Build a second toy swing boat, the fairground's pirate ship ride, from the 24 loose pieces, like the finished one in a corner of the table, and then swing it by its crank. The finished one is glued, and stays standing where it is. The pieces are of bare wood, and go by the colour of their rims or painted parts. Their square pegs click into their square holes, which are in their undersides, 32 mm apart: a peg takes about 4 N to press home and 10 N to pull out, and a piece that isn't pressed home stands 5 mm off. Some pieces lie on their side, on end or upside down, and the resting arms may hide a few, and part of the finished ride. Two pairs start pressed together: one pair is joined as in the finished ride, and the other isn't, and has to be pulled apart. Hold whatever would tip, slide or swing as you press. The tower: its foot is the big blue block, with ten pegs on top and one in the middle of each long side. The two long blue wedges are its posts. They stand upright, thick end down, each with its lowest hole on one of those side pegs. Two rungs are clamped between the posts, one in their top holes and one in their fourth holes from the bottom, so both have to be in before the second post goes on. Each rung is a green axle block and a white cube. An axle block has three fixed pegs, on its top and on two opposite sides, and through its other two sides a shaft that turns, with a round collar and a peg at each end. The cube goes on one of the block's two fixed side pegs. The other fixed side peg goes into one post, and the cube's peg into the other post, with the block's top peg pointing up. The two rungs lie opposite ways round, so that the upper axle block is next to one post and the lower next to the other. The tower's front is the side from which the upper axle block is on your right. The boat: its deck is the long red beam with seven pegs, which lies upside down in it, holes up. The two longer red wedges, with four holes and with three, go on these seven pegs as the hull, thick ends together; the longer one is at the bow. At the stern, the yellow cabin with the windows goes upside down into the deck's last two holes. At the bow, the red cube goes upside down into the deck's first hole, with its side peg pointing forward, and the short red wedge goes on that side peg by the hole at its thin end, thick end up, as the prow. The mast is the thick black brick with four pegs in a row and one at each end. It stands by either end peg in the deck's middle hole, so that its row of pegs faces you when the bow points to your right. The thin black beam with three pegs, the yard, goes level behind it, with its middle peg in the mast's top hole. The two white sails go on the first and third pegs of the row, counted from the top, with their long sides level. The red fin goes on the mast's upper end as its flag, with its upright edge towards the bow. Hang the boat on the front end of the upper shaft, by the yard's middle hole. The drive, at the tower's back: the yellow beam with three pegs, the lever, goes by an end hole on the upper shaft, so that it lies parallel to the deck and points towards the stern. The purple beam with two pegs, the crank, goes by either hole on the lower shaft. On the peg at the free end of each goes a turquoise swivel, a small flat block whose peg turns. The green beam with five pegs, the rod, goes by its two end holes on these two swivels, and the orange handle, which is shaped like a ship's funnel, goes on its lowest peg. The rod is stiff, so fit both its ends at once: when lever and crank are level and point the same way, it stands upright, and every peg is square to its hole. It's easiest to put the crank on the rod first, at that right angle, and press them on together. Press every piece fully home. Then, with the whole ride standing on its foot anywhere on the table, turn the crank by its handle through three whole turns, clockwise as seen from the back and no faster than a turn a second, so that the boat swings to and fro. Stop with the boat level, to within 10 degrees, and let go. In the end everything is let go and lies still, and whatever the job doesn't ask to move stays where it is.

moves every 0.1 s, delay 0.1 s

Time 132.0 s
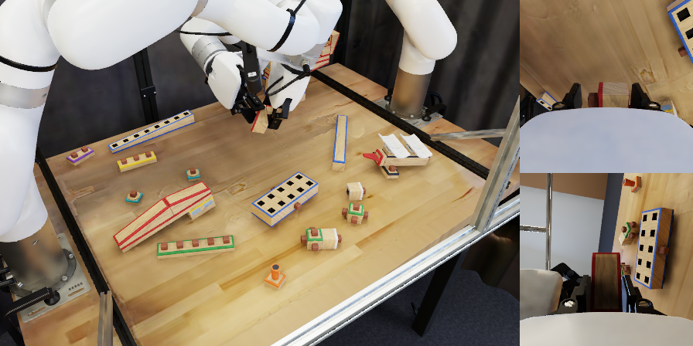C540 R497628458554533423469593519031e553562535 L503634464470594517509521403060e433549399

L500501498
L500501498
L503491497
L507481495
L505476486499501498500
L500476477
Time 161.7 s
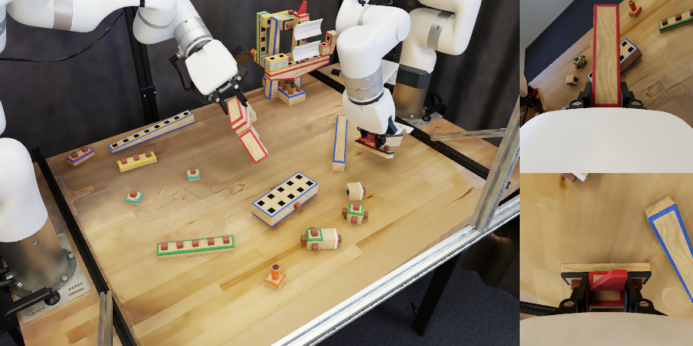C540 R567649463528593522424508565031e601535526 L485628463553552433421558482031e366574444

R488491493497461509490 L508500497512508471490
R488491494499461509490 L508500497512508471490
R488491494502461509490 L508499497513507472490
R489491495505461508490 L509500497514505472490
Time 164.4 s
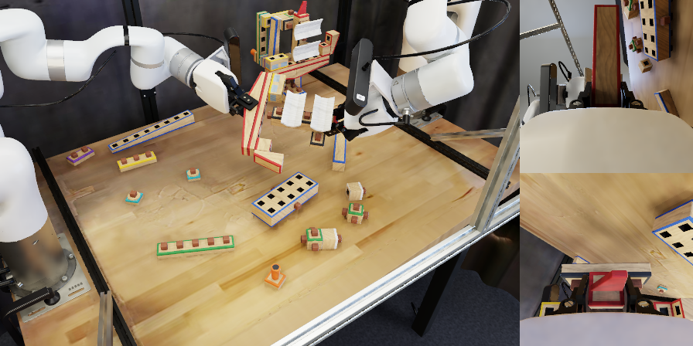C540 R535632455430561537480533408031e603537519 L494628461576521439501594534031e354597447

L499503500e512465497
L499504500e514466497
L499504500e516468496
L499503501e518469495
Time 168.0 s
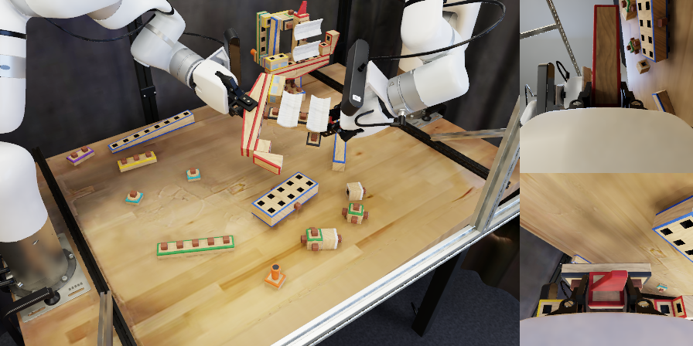C540 R533633455430561537480533408031e602537519 L494629462576522439500594534031e402550428

R498500501
R498500501
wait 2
R498500501
R498498501
R498497501
R498496500
R498496500
R498499501
R499502501
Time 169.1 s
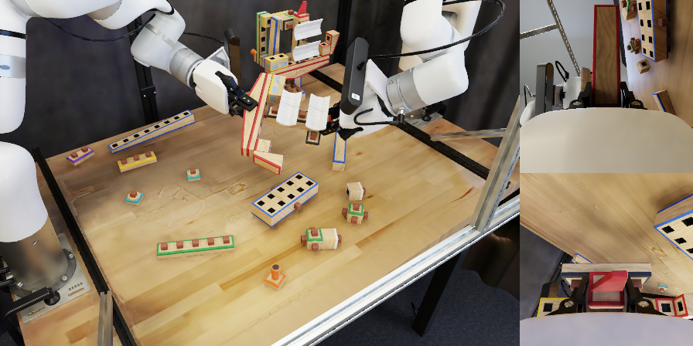C540 R533632455430561537480533408031e602537519 L494629462576522439500594534031e402550428

R499502501
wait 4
R498500501
R496498501
R495498501
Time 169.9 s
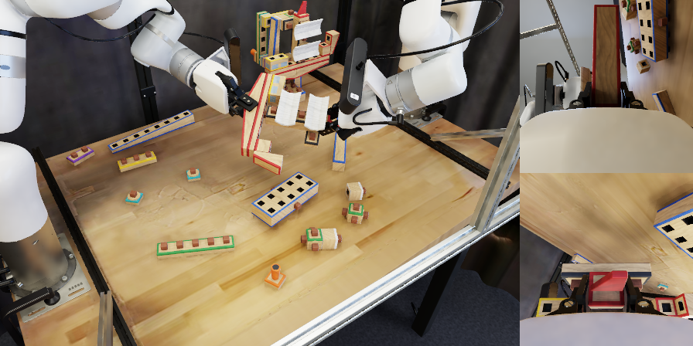C540 R532632455430561537480533408031e602537519 L494629462576522439500594534031e402550428

R495499501
R495499502
R495499503
R495499503500500501490
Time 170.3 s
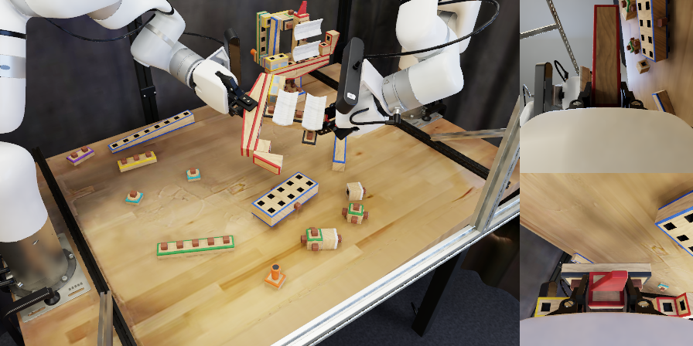C540 R531632456430561537480533408031e602537519 L494629462576522439500594534031e402550428

R496499503
R497499502
R497498502
R497498502
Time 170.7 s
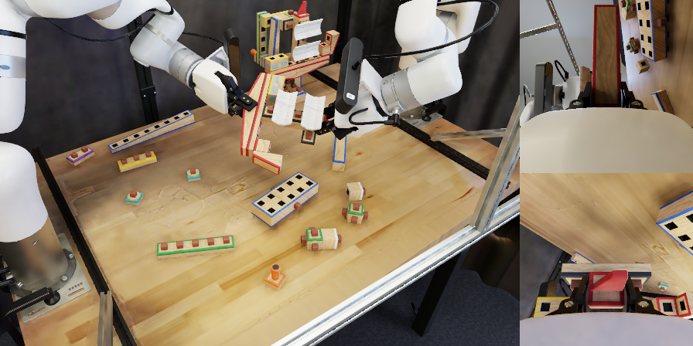C540 R530632456429561537481533408031e602537520 L494629462576522439500594534031e402550428

R497498501
R497498501
R497498501
R497498501
R497498501
R500498500
R502497498
R502497498 L501500499500501500519
R501498498 L501501499500501500519
L500501500500500500516
L499501501500500500505
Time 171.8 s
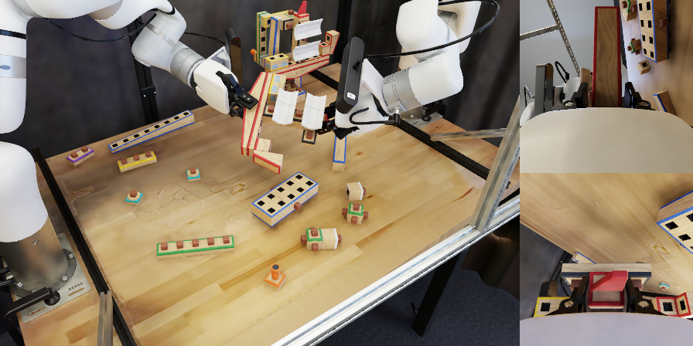C540 R531632456429560537480533408031e602537519 L494629461575522438500594534046e403550428

R500498499
R500498499
R500499499
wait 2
R509494499499500496490 L491498507
R518490500499501492490 L483495514
R529481499499501486490 L478494521
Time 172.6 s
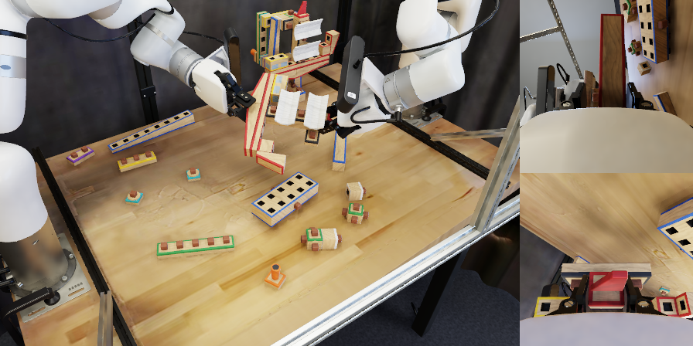C540 R533631456433564538481534408031e603536521 L492628462575522437501594534049e402551429

R536478499499501480490 L477493521
R535475496497501478490 L486496513
R532477497497501477490 L496499506
R529479498497502477490
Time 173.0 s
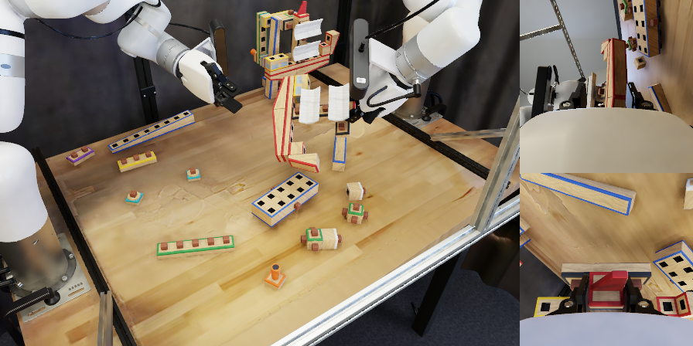C540 R549624457457582538491539408031e607535527 L485626469575522438500594534049e400551430

R528480499497502478490
R527483499497502478490
R528485500497502477490
R527489501497502476490
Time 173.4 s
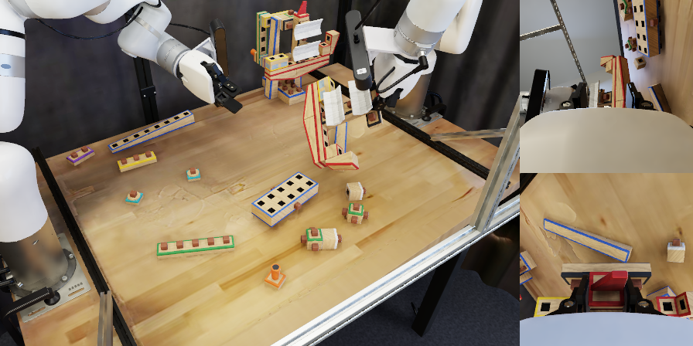C540 R563618457490593537503537407031e608534529 L485626469575522438500594534049e400552430

R526492502497501477490
R527495504497501477490
R529497505497502477490
R530502507498502477490
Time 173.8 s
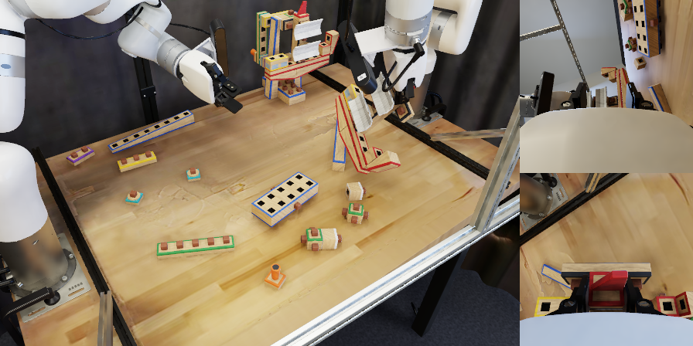C540 R576615458524592532514530405031e607534529 L485626469575522438500594534049e400552430

R531505508498502476490
R534508510498502478490
R536510512498501480490
R534516512499501484490
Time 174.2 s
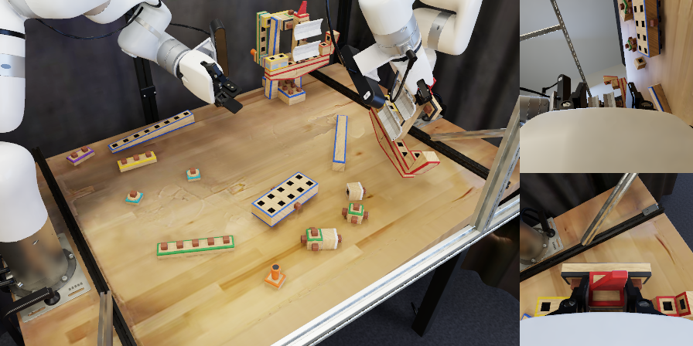C540 R590617461554579527520519404031e605534529 L485626469575522438500594534049e400552430

R529521511500501487490
R517525507500500492490
R505528504
R502521502
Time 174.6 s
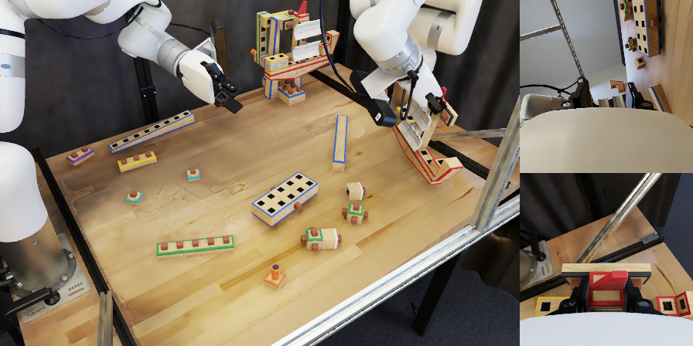C540 R599626464566571526522514404031e605534529 L485626469575522438500594534049e400552430

R502514502
R501506501
R501502501
R501500500500500500515
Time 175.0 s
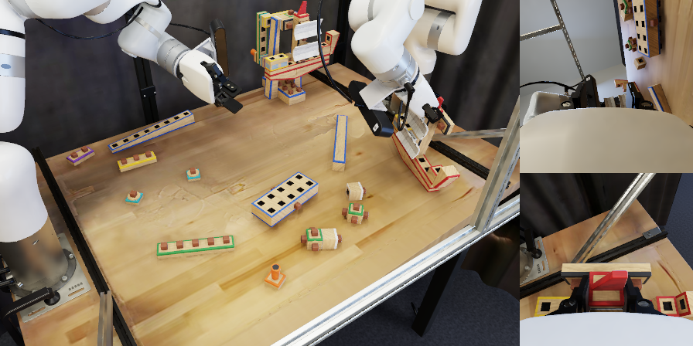C540 R600630464566570526522515404031e604535527 L485626469575522438500594534049e400552430

R501500500500500500515
R501500500500500500513
hold
hold
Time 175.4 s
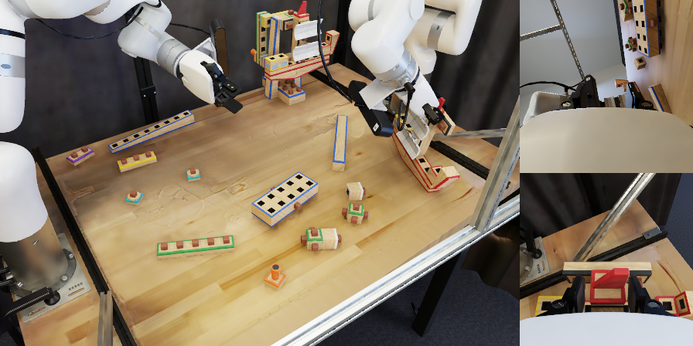C540 R600630464566570526522515404044e604535527 L485626469575522438500594534049e400551430

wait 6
R493492497 L492509495506500505508
R485484494 L483518491513501510508
R479480490 L476524487523503517506
R478479490 L471529485531505524500
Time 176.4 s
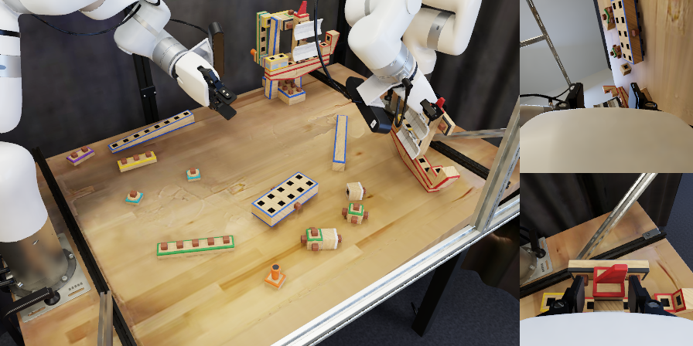C540 R597626463566570527523515404044e603535527 L480632467571540442490587548056e400547423

R486487493 L472526483534507527500
R494496496 L473526482533509528500
L472527480531511529500
L472528479530511529500
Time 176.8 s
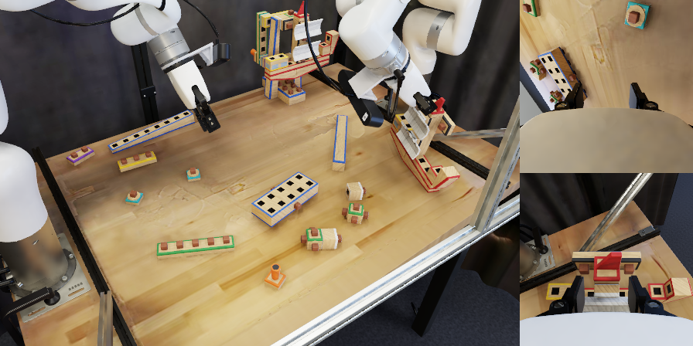C540 R592622461566570526522515404044e601536525 L469643464544583465471550581056e400537403

L472533478524510526500
L471537477519510524500
L481536485510506514500
L495532490501502503500
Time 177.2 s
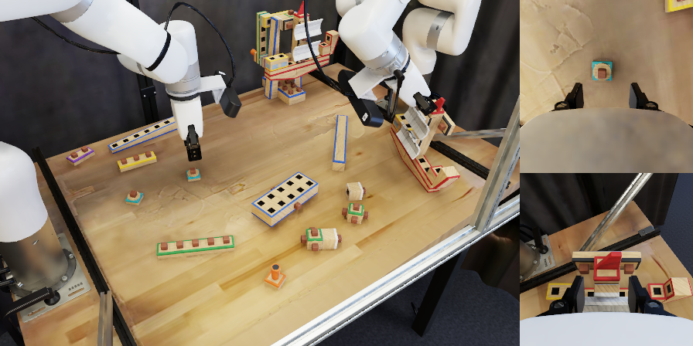C540 R592622461566570526522515404044e601536525 L456657457502600500474501597056e398534390

L497519498
L497506498
L499500501
hold
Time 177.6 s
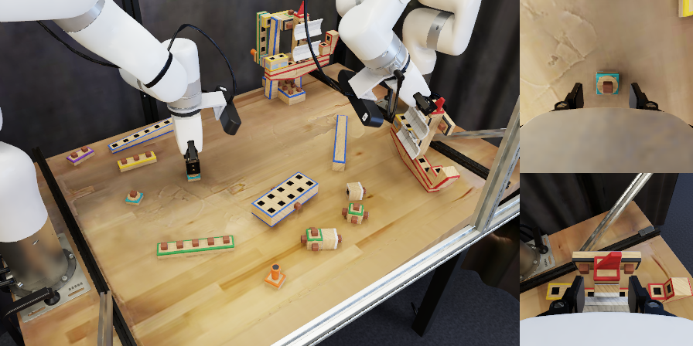C540 R592622461566570526522515404044e601536525 L456664456500600500475501597056e400535393

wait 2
L499507501
L500515500
L499517499
L499516499
L499511499
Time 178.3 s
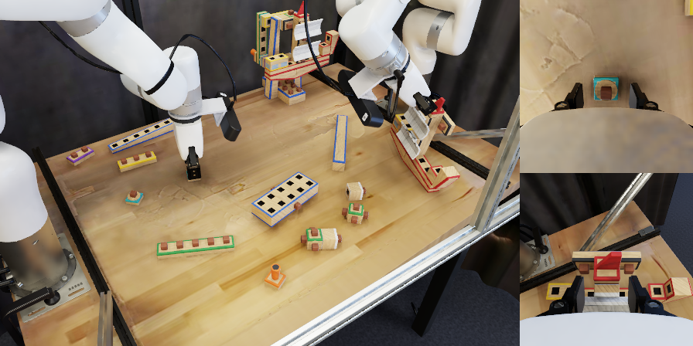C540 R592622461566570526522515404044e601536525 L456669456500600500475500597056e402536397

L499508498
L500504500500500500460
L500502500500500500460
L500500500500500500460
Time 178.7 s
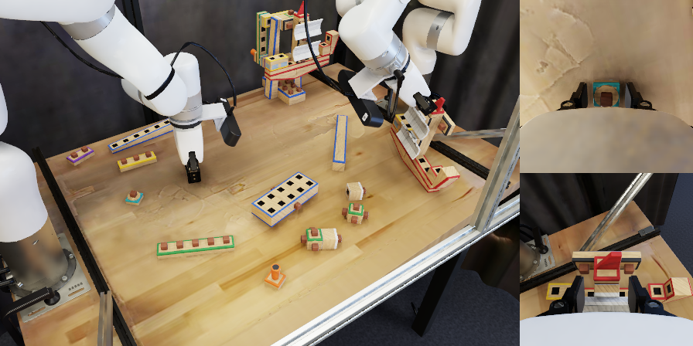C540 R592622461566570526522515404044e601536525 L455672456500600500474500597038e403536399

L500500500500500500470
L500500500500500500470
L500500500500500500470
hold
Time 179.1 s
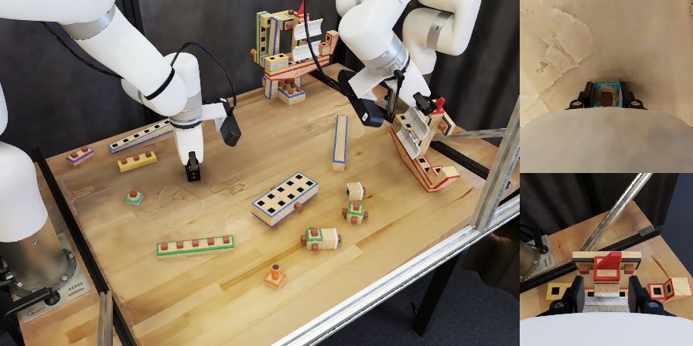C540 R592622461566570526522515404044e601536525 L455672456500600500474500597031e402536399

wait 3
L500490500
L500480500
L493474505501506500490
L484475507501512500490
L466484512501523499490
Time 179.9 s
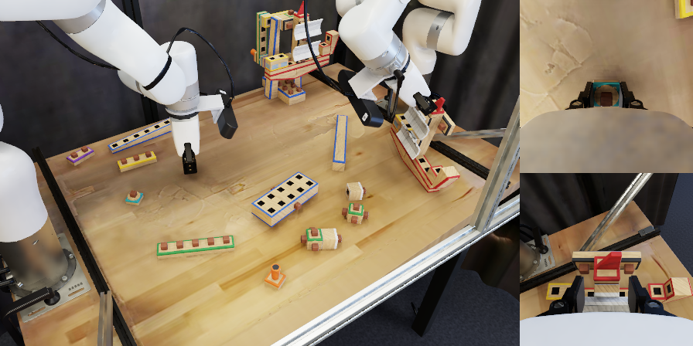C540 R592622461566570526522515404044e601536525 L453664456500600499482501598031e400535394

L452492515501534499490
L448496514500536500490
L453496513500538500490
L457496513500539500490
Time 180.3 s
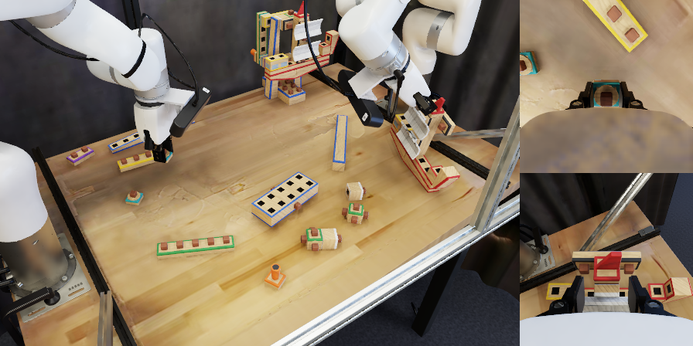C540 R592622461566570526522515404044e601536525 L435661462500600500535500593030e395533387

L459497512500539500490
L460497512500539500490
L460497512500539500490
L461496512501540500490
